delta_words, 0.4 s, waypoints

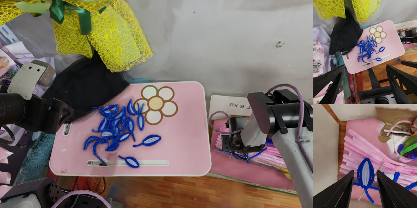R 240 931 246, 3 96 28, 100 -2 -3, 49. L -283 402 203, 19 88 45, 93 -1 -37, 89. Camera 1030, -9 89 44, 99 10 0

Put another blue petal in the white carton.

R left 2 up 9 away 16 tipaway 3 ccw 1 tipleft 1 open 1 L right 0 tipaway 0 open 1
